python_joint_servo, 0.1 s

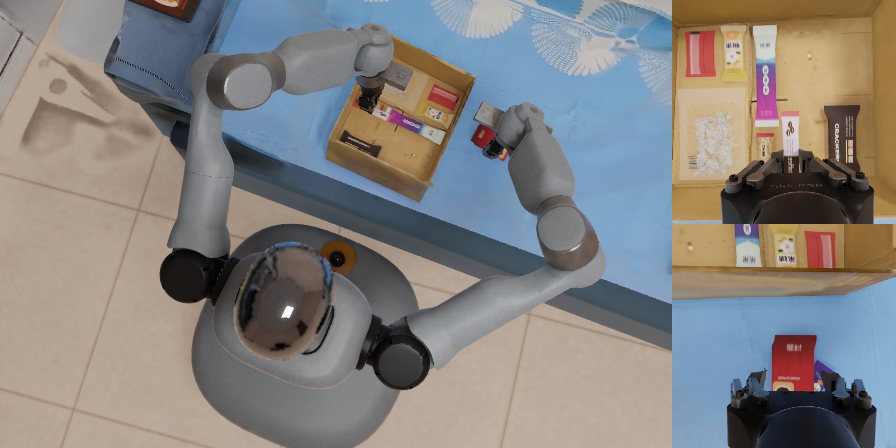R joints -136 -55 67 79 52 -23 -36, 596 -259 28, 21 6 -98, 97 -12 20, 66. L joints 130 81 -67 -74 -70 27 52, 539 46 74, -4 -8 -100, -100 5 4, 18. Camera -54 -100 1737, 17 7 -98, 38 -93 0
right.servo_j([-2.369, -0.952, 1.177, 1.379, 0.908, -0.409, -0.635])
right.gripper.move(0.066)
left.servo_j([2.268, 1.416, -1.178, -1.283, -1.224, 0.472, 0.900])
left.gripper.move(0.018)

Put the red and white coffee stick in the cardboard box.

right.servo_j([-2.424, -0.974, 1.185, 1.340, 0.914, -0.395, -0.610])
right.gripper.move(0.067)
left.servo_j([2.353, 1.419, -1.180, -1.268, -1.213, 0.462, 0.838])
left.gripper.move(0.011)
